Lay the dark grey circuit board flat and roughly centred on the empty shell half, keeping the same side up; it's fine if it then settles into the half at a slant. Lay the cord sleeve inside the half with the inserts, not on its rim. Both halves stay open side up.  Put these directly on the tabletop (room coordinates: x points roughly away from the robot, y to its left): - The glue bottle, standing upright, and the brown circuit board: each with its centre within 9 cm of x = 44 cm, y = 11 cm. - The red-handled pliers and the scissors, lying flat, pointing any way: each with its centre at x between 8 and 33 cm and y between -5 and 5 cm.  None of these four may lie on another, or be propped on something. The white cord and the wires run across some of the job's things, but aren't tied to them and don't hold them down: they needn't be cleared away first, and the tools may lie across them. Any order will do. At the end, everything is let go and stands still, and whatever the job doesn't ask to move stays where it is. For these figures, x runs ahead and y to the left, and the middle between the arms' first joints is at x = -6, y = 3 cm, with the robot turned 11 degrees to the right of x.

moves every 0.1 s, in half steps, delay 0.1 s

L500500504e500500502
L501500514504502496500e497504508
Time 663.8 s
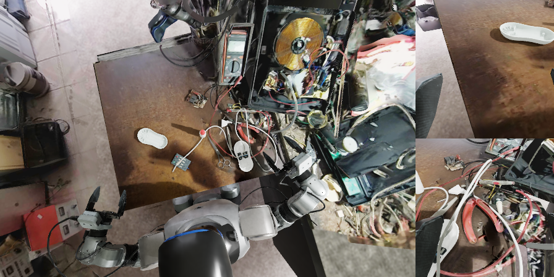C585 R557653259442527577581504559083e559660193 L423656222514529595599496487082e453664164

L503500530509504491500e494508518
L506500549513506485500e490512527
L510498565516508479500e487514537
L517498580518512474500e484514545
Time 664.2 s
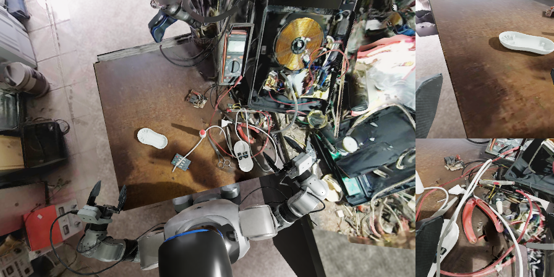C585 R557653259442527577581504559083e559660193 L423656228517522596599492485082e452666168

L526496595519516472500e481514553
L536496608517518469500e480512560
L552494617513522469500e480510568
L567492625507526468500e479506574
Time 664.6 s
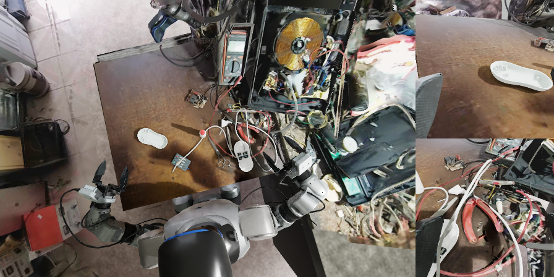C585 R557653259442527577581504559083e559660193 L425655243524509597595479478082e449668176

L583492626503530472500e481500581
L599490625496532478500e480494585
L616492619489534483500e484488587
L629496610485536491500e486480587
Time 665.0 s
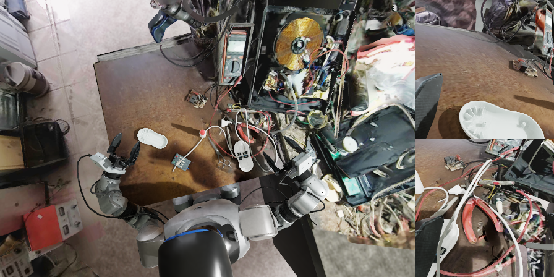C585 R557653259442527577581504559083e559660193 L439654267540501592585463463082e446668193

L636500599480536500500e488474587
L639506583477534510500e490466583
L636512569476532520500e493460582
L626520554475528528500e497458576
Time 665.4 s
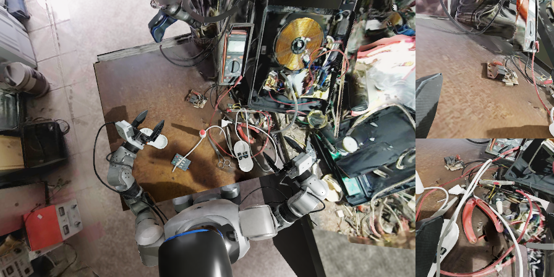C585 R557653259442527577581504559083e559660193 L461654285557512582578459452082e444664208

L611526542477522534500e500454570
L591530532480516540500e500450564
L572532525482512545500e501450556
L553532519484510547500e503450551
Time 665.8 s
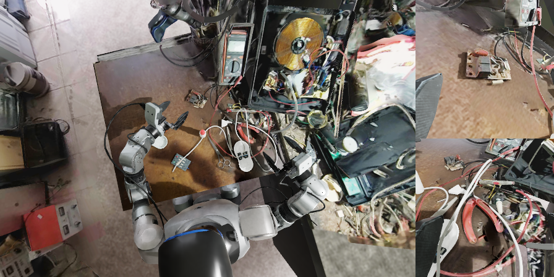C585 R557653259442527577581504559083e559660193 L479659292561535571579469448082e443656220

L533528515488506545500e504452545
L517524514492502543500e505456537
L507514515497500538500e503460530
L501504514499498532500e504466524
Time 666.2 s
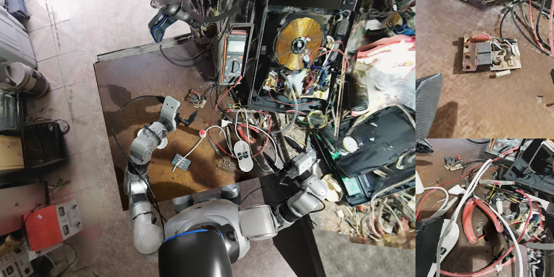C585 R557653259442527577581504559083e559660193 L484665294552554566583485447082e444649226

L497498512502498524500e502472518
L495490510503498516500e501480512
L499484508505500507500e501486508
L501480508
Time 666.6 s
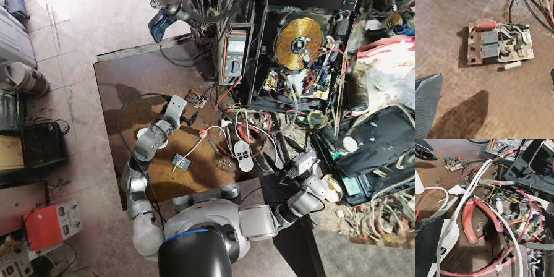C585 R557653259442527577581504559083e559660193 L484669295542564564585497447082e445645229

L503476508506502499500
L503476510506502499500
L503474510506500499500
L503474510508500499500
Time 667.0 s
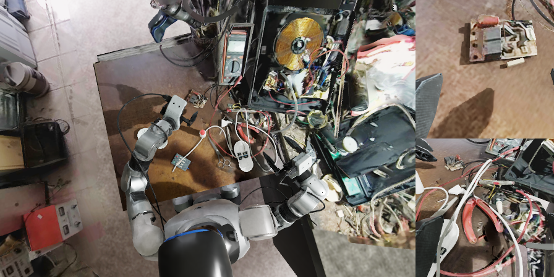C585 R557653259442527577581504559083e559660193 L483669295541565564585498448082e444645229

L503472510508500499500
L505472510508502499500
L505472509508502499500
L505472510508502499500
L503472510508500499500
L503472510508500499500
L503470510508500499500
L505472510508502499500
L510474519508500499460
L514476527508498499460
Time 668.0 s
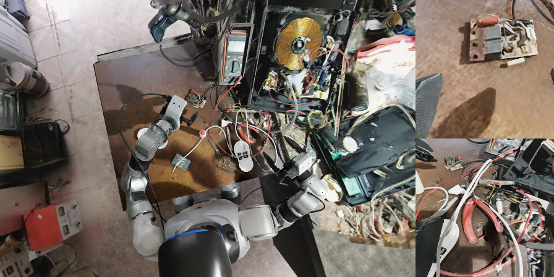C585 R557653259442527577581504559083e559660193 L484669295541565564585498448076e445645230

L513480535506496499473
L511482535508496499492
L511482533508496499500
L510478525508498499500
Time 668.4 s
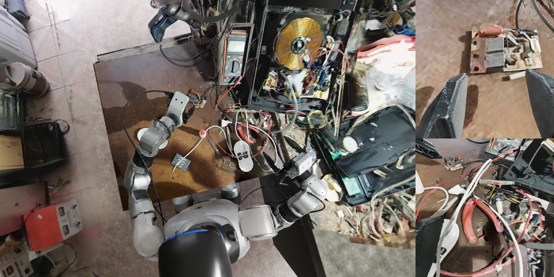C585 R557653259442527577581504559083e559660193 L485671299539565565586498450043e447644232

L510478523508500501500
L508482521508500501500
L510484521508500499500
L510484521508500499500
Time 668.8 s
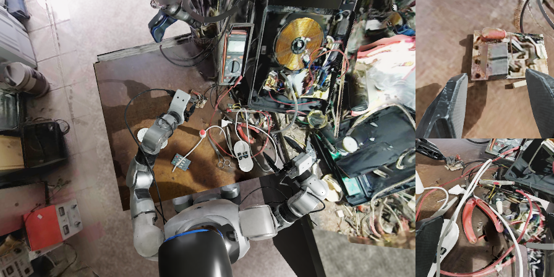C585 R557653259442527577581504559083e559660193 L486672301538566565587498451043e449644232

L510482519508500499500
L510482519508502501500
L510478519508502501500
L510480519508502499500
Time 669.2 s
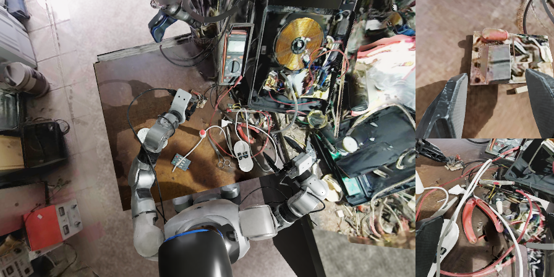C585 R557653259442527577581504559083e559660193 L487674302538566565587498451043e450644233

L511480517508502499500
L510478519510502499500
L509480517508502501500
L509478517508500501500
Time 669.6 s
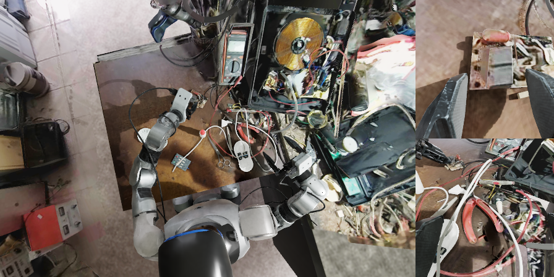C585 R557653259442527577581504559083e559660193 L487675303538565565587497451043e452644233

L509480517508502501500
L511482517508502499500
L509484515508502501500
L507486513506500501500
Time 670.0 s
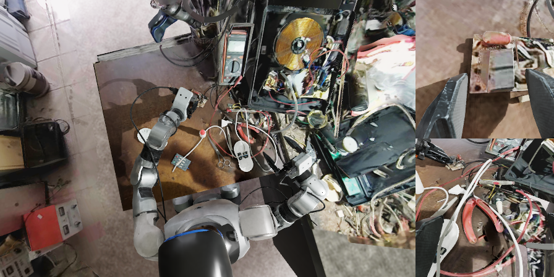C585 R557653259442527577581504559083e559660193 L488676304539564566587498451042e452644234

L505484510
L505484509
L503484506
L505484507
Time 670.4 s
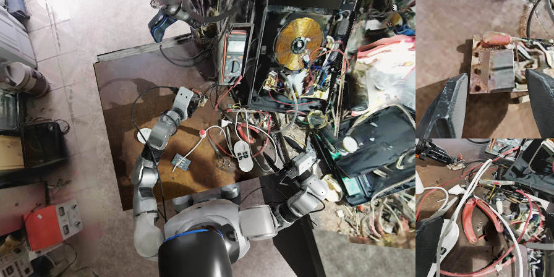C585 R557653259442527577581504559083e559660193 L488676305539564567587497451042e453644234

L506484505
L505484507
L506484505
L506484505
L506484505
L506484505
L506484505
L506484505
L505486507
L503486506
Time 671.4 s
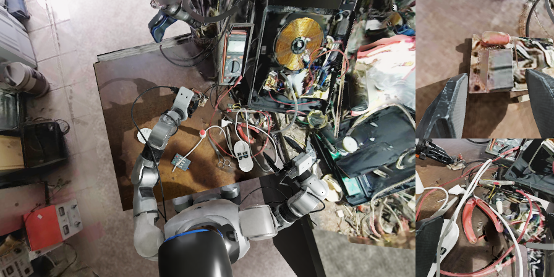C585 R557653259442527577581504559083e559660193 L488675305539564566587498451042e453644234

L502490504
L502492504
L500492504
L500494504
L502492504
L500492504
L500492504
L500492504
L500492504
L500492504
L500494504
L500496504
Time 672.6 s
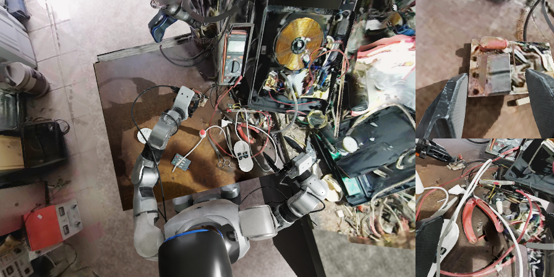C585 R557653259442527577581504559083e559660193 L489675305539564567587499450042e453644234

L500496502
hold
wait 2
L500498502500500500492
L500500500500500500492
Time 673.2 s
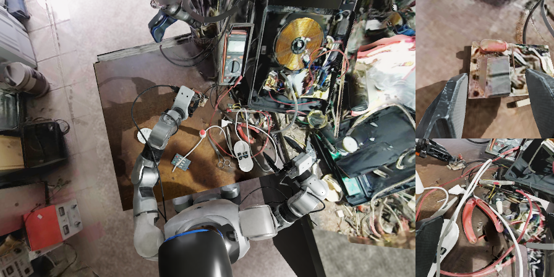C585 R557653259442527577581504559083e559660193 L489674305539563567587499450041e453643234

L498500500500500500484
L498502500500500500484
L498502500500500500484
L498502500500500500485
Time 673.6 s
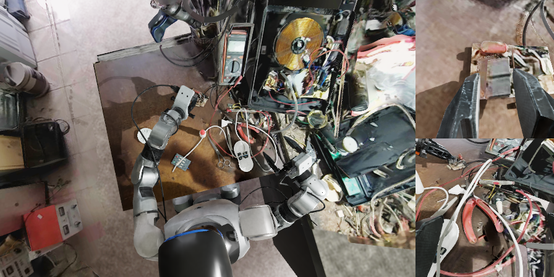C585 R557653259442527577581504559083e559660193 L489674306539563567587499450021e453643234

L498502500500500500488
L498502500500500500488
L498502500500500500493
L498502502500500500493
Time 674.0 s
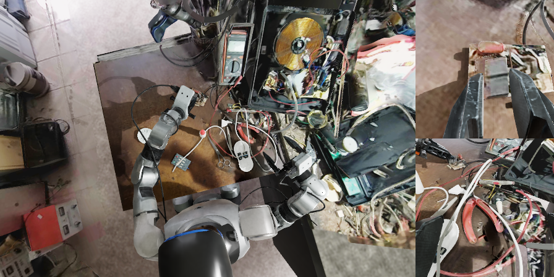C585 R557653259442527577581504559083e559660193 L489674306539563567587499450017e453643234

L496490500500500500492
L494480499
L496470500
L500464500
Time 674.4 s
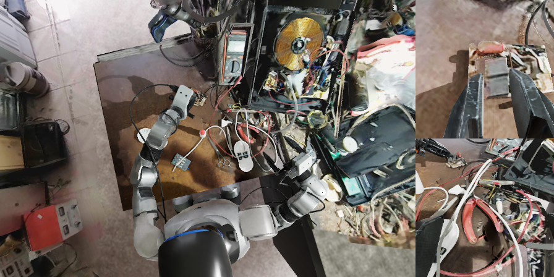C585 R557653259442527577581504559083e559660193 L488672306539563567587500450017e453642235

L498466498
L496468498
L498478498
L500490498
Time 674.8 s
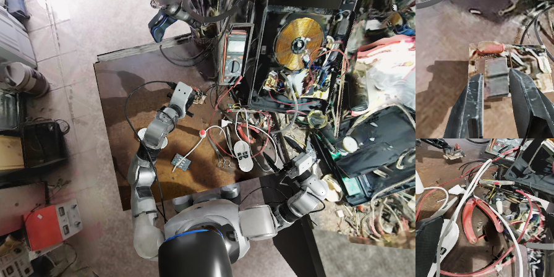C585 R557653259442527577581504559083e559660193 L488667306539563567587499450017e452640235

hold
hold
hold
hold
L490500501e494498499
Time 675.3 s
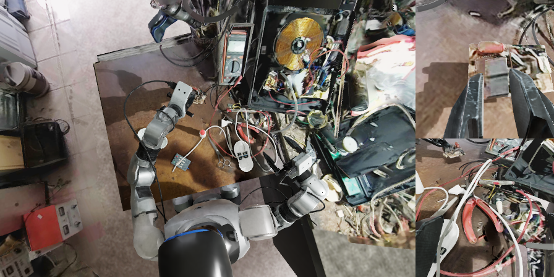C585 R557653259442527577581504559083e559660193 L488665306540563567586499450017e451639235

L461506505500496500490e478494494
L423516507498492500490e459490486
L393524504498490500490e442486477
L362528498496488500490e433482468
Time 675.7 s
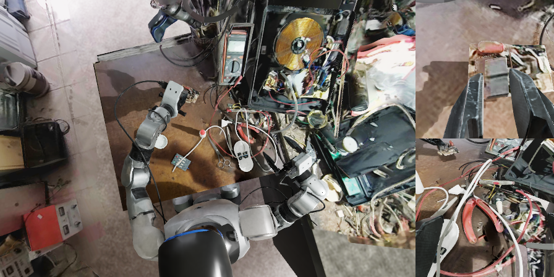C585 R557653259442527577581504559083e559660193 L481666306537563568588499452017e448638234

L344524488498486498490e427478459
L346522476498486498490e434478454
L356514471500484498490e444480453
L376508471500486498490e457482460
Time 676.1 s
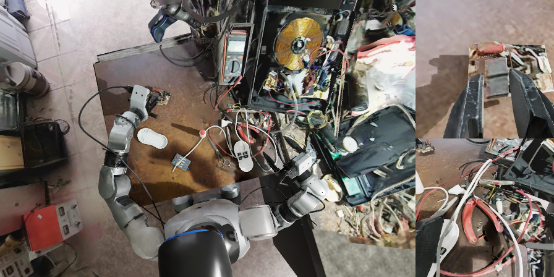C585 R557653259442527577581504559083e559660193 L450669304529564571593500463017e435634227

L416504476502490498490e472488471
L457504488500494498490e487496485
L486502497
L494504499
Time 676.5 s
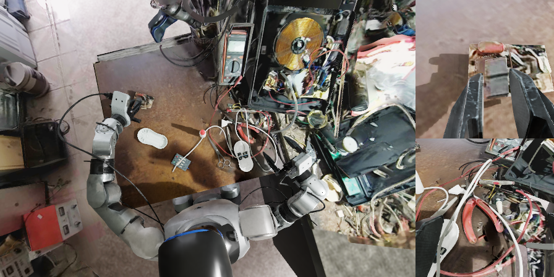C585 R557653259442527577581504559083e559660193 L437669301526563573594500467017e429631222

L492502499
L492502499
L492502499
L492502499
L492504499
L492502499
L492502499
L492502499
L492502501
L492502499
L492502499
L494502499
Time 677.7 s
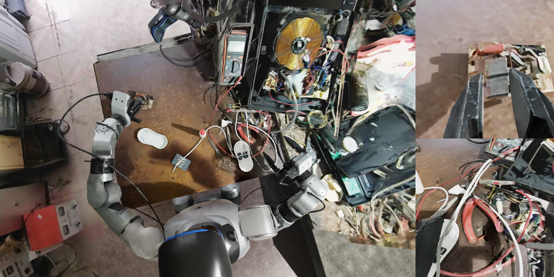C585 R557653259442527577581504559083e559660193 L437670301526563573594499467017e430632222

L494502499
L494500499
L494500499
L494502499
L494504499
L494508501
L494510501
L494512501
L494514499
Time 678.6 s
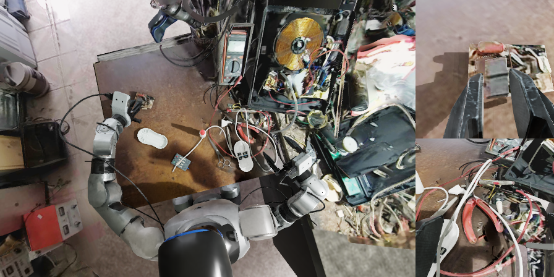C585 R557653259442527577581504559083e559660193 L437671301526563573594499467017e430632222

L494514501
L494512501
L494514499
L494514499
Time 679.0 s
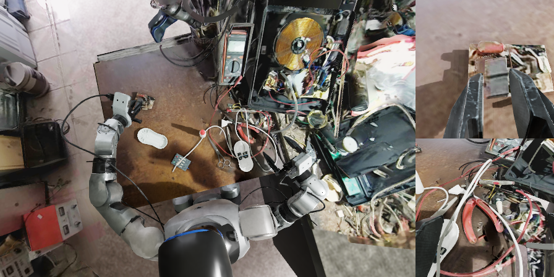C585 R557653259442527577581504559083e559660193 L437672301526563573594499467017e430633222

L494514499
L494510501
L494508499
L496504500
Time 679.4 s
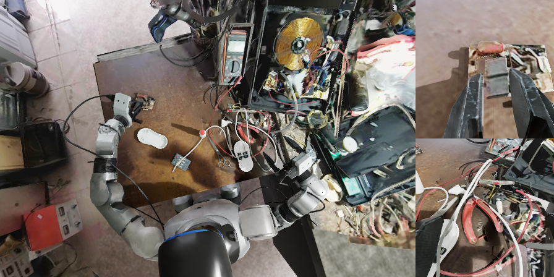C585 R557653259442527577581504559083e559660193 L437674301526563573594499467017e430634222

L496504500
L496504500
L496504498
L496504498
L496504498
L494504497
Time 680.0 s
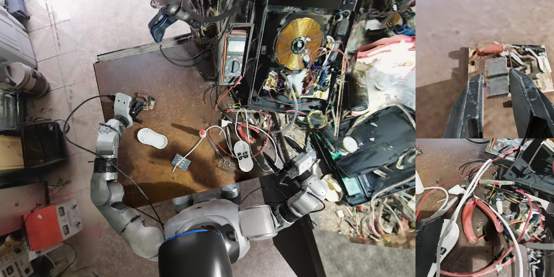C585 R557653259442527577581504559083e559660193 L438674301527563573594499467017e430634222

L494504499
L494504499
L492504499
L494504499
L492504499
L494504499500498502520
L494504499500498502520
L494504499500498502514
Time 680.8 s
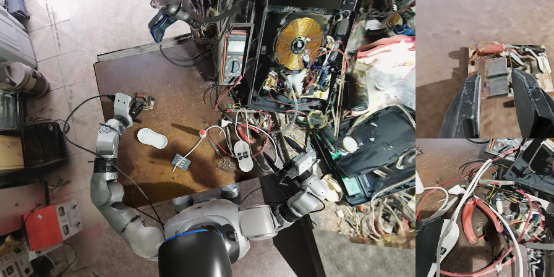C585 R557653259442527577581504559083e559660193 L437674301527563573594499467021e430634222

L496504498
L496504498
L494504497
L492504497
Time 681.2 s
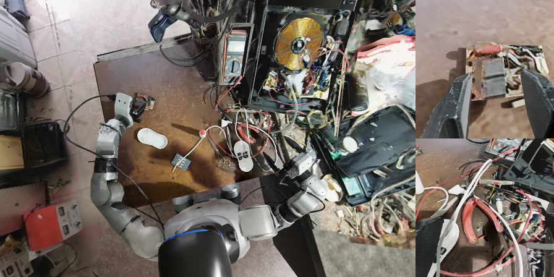C585 R557653259442527577581504559083e559660193 L438674301527563573594499466035e430634222

L490492495
L491480493
L491472491
L493466491
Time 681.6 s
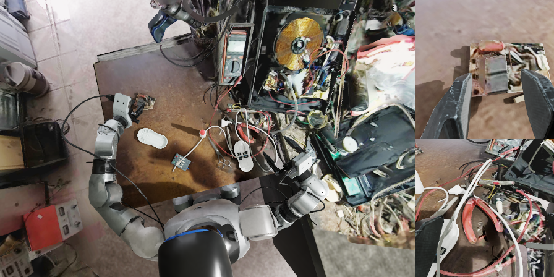C585 R557653259442527577581504559083e559660193 L437672300526563573594500466035e429633222

L495466491
L495466491
L496478496
L498490498
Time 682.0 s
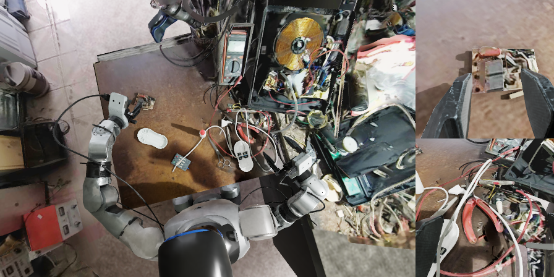C585 R557653259442527577581504559083e559660193 L436667298526563573594500466035e428630220

L496496500
L496496500
L494496499
L494496501
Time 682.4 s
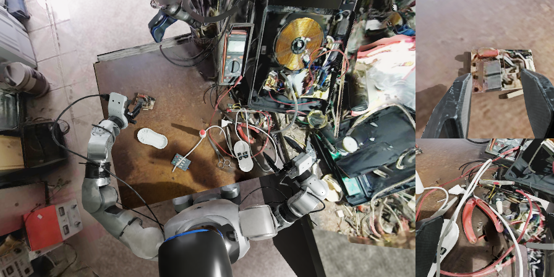C585 R557653259442527577581504559083e559660193 L437666298527563573594499466035e427630220

L494498501
L494498501
L492498501
L494498501
L494498501
L492498501
L494498501
L508494501500504498500e500498500
L549482496502524500500e502492504
L606468485504550502500e503484508
L656464462502574504500e505476510
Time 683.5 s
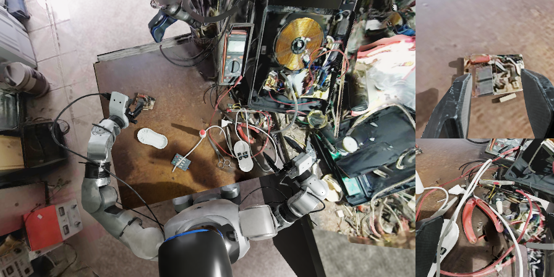C585 R557653259442527577581504559083e559660193 L442664298533562571591499459035e428629220

L679468432499590508500e507472511
L678478400495598512500e507468511
L656490378491596513500e507468509
L622502370487586515500e507472509
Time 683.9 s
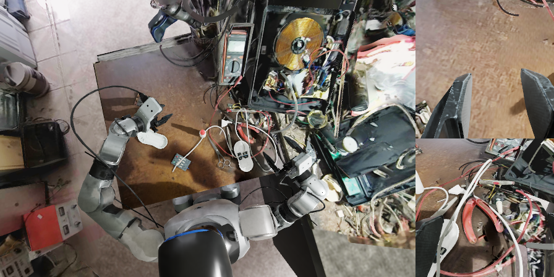C585 R557653259442527577581504559083e559660193 L472657286562564545557502418035e429624222

L585510383487570513500e506480505
L548508418491546509500e504486502
L520506460495522506500e502494502
L505504488498506502500
